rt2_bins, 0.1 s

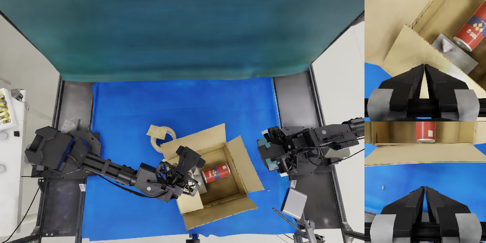R -50 -261 217, -10 33 -94, 96 30 0, 0. L -87 18 155, 34 -20 -92, -55 -84 -2, 0. Camera -143 20 1006, 27 0 -96, -2 -100 0

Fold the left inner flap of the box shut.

0 127 129 116 133 130 128 255 128 126 121 128 128 128 255
